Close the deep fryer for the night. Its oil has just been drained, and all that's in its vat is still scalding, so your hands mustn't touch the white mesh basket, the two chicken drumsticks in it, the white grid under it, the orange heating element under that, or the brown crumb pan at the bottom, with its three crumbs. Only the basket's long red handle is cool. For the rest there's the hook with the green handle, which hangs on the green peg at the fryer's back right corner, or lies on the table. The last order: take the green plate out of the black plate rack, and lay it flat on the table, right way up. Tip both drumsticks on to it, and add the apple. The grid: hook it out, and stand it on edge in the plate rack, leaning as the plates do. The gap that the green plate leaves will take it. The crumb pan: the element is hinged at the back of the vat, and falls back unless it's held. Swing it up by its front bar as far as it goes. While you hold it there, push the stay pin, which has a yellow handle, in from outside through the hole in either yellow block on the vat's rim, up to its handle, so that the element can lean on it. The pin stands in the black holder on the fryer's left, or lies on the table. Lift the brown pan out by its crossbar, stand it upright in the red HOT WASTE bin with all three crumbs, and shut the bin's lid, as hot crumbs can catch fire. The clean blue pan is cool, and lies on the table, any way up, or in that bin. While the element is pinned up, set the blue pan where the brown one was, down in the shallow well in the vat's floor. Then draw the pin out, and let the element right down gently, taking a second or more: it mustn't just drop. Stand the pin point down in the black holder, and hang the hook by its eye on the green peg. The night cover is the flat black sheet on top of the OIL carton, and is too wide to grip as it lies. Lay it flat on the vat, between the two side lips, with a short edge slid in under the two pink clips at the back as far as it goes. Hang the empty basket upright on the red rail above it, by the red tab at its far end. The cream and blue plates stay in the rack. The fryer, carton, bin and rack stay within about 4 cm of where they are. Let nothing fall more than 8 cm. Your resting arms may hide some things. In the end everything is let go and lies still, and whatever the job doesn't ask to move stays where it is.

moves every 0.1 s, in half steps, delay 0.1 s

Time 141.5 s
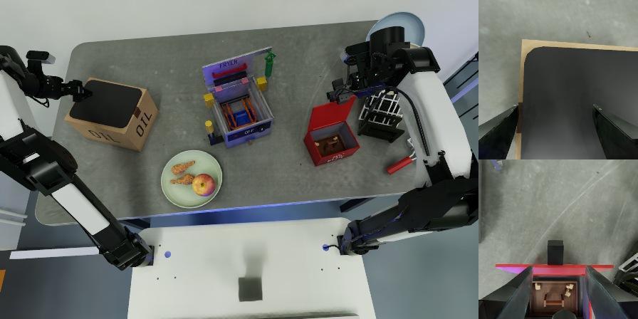C567 R566650362487589543595500530045 L373664375523584549596487477064

hold
hold
hold
hold
hold
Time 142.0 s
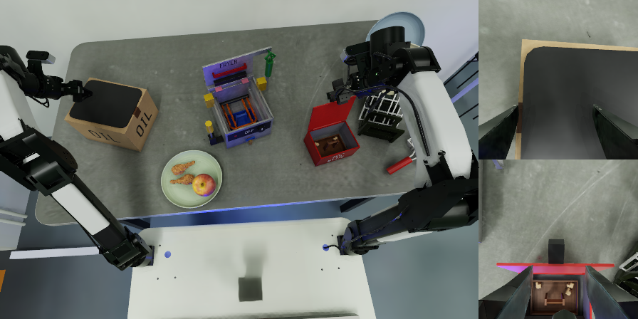C567 R566650362487589543595500530045 L373664375523584549596487477064

hold
L500506500
L500512500
L500514500
L500512500
L500510500
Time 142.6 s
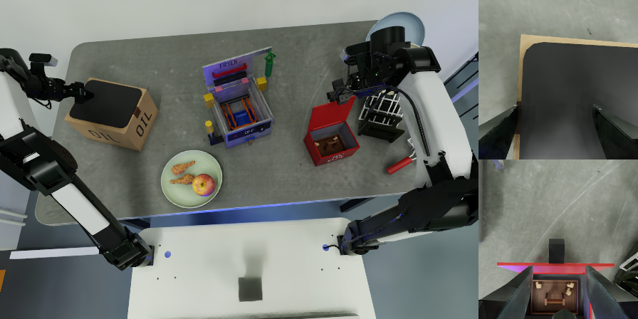C567 R566650362487589543595500530045 L373667375524584548596486477064

L500504502
L500504502
L500508500
L500510500
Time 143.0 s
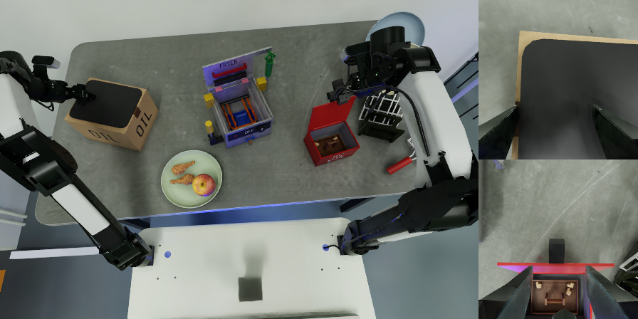C567 R566650362487589543595500530045 L373669375523584549596486477064

L500514500
L500500500
L500500500500500500500
hold
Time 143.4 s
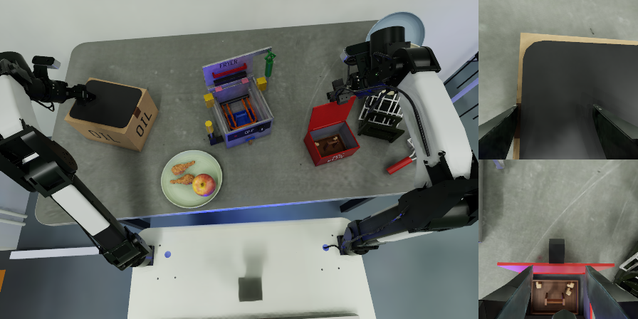C567 R566650362487589543595500530045 L373669376523584550596487477064

hold
hold
hold
R498510504 L506502496
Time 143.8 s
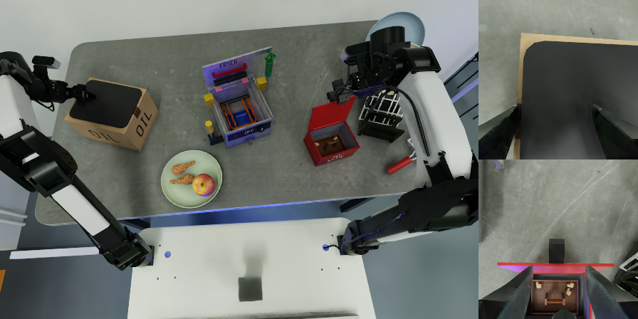C567 R566650362487589543595500530045 L373669376523584550596487477064

R495520510 L512502497
R495534518 L522502493
R495542524 L529502492
R495544526 L533502492
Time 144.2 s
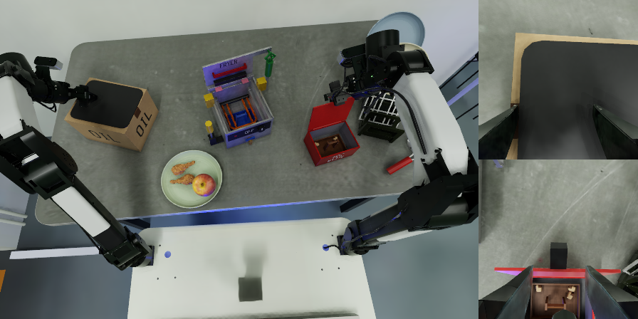C567 R565654363486589543595500531045 L375669375522583550597489476064

R495542526 L533502492
R497532520 L531502492
R499524516 L531502492
R501512510 L526502493
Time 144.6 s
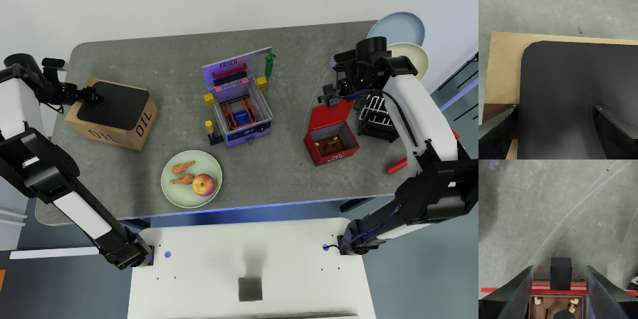C567 R563661367486589543595500531045 L381669374522583550596489476064

R502508504 L520502495
R502506502500502498494 L512502497
R504504502500502498494 L508502496
R504504502500502498489 L506502496
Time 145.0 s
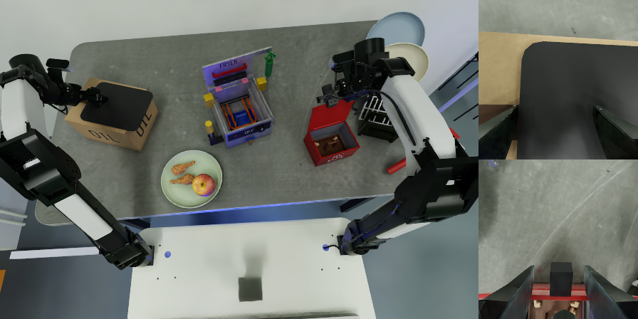C567 R563662367486589543595500531040 L383669374522583550597489476065

R504504502500502498489 L506502496
R504502502500502498489 L506502496
R504504502500502498489 L506502496
R502504502500502500489 L504502498
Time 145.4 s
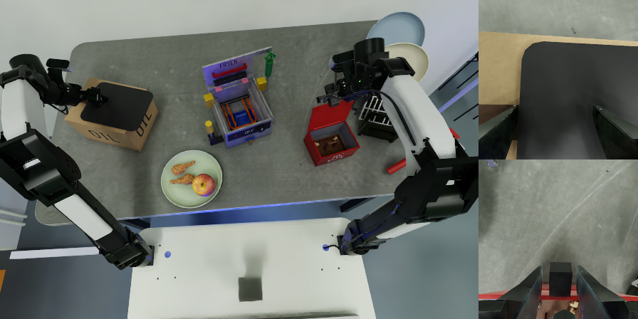C567 R563662367486589543595500531026 L383669374522583550597489477065

R502504502500502500489 L504502498
R502504502500502500490 L504502498
R502504500500500500491 L504502498
R500502500500500500494 L504502498
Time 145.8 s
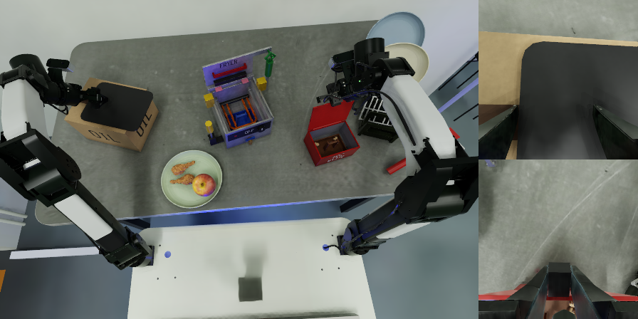C567 R564662367487589543595499531018 L383669374522583550597489477065

R500504502500500500494 L504502498
R505500486500500500504 L500488498
R510496471 L498474498
R519496445502500500500 L498454500502500504500
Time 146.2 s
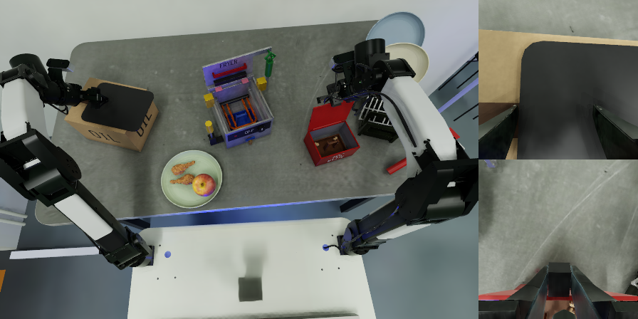C567 R564661366486588545595500530018 L384668373523584548596487477065

R524498429504500500500 L498442502505500510500
R527508421502500500500 L520454493514502537494
R526516423502500500500 L541466486521502561494
R526528425502500500500 L548468493528502576490
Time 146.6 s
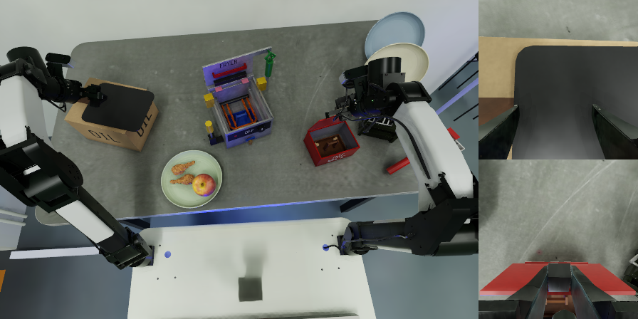C567 R568661353485586549595500530018 L391662369509586551596505474060

R526538427502500500500 L542466496530498578492
R524550433 L536464494530496576490
R522560435498500498500 L541460492530498576493
R519568441500500498500 L541462490530498576490
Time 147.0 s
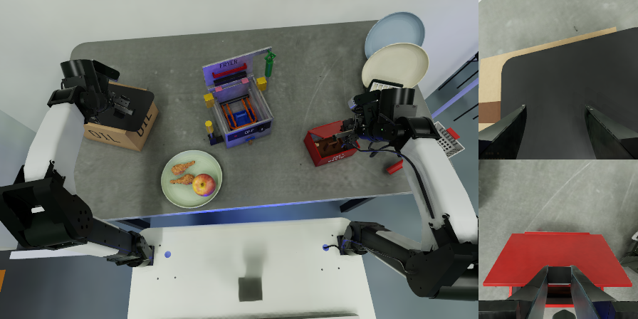C567 R571666343483583553595500531018 L401660366477576561585546474049

R519578447498500500500 L543464490532498576493
R514574461498500500500 L545470489532496574490
R509562476 L547472487532496574493
R507544488502500498500 L549482485532496572492
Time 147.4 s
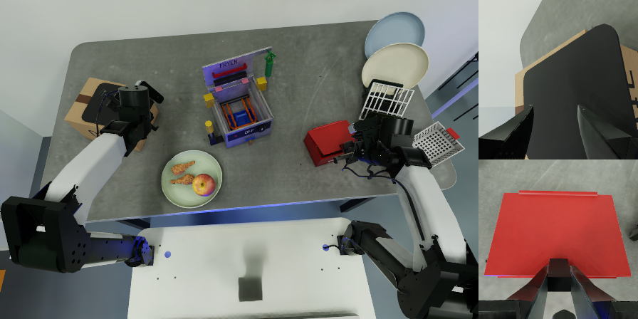C567 R574680333483583554595500531018 L415660361447544572547587482035

R504534492504500500500 L551492483532496572495
R502524496 L547514485530496564500
R502518496 L541526484531496554500
R502512498 L519522489524496529500
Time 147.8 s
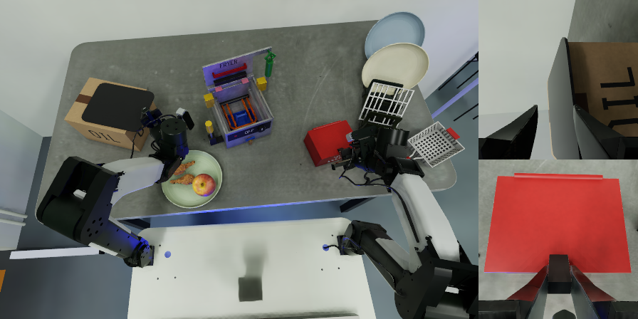C567 R575684332482581555595500530018 L425667359438512577508599491031

R502508498 L500512492520494507500
R502506498498500498528 L492500498512494499500
R502506498498500498528 L492496498506496498500
R502504498500502498517 L492488498506496496500
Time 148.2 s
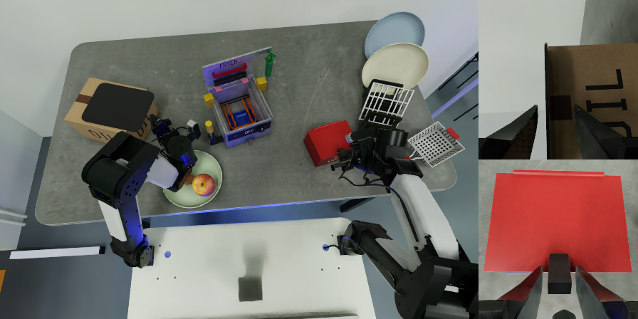C567 R575685332483582555595500531042 L427672358437501578499600497031

R502502498 L494490498506496498500
L494490498506496498500
L494490498506496496500
L492490498506496496500
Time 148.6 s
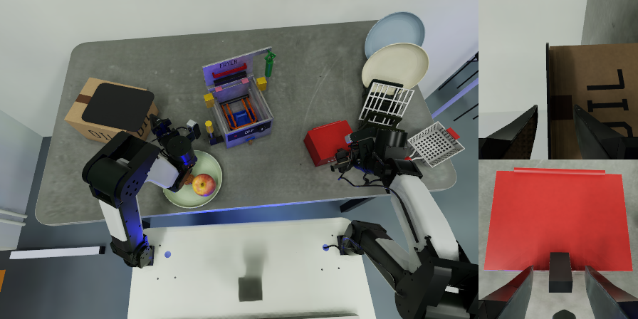C567 R575685332483582555595499531044 L427672358437501578499600498031

L492490498506496496500
L494490498506496496500
L494490498506496496500
L492490498506496496500
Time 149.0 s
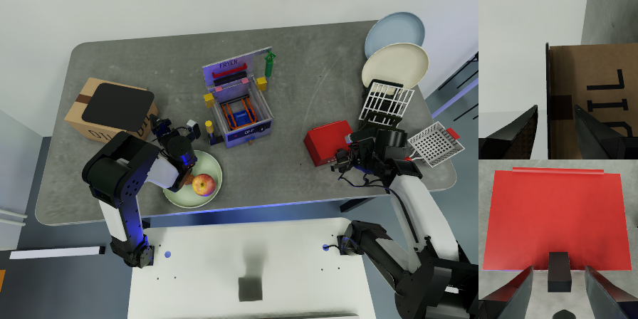C567 R575685332484582555595499530044 L427672358437501578499600498031

L494490498506496496500
L494490498506496496500
L494490498506496496500
L494490500506496496500
L494490500506496498500
L494490500
L494492500
L494494500
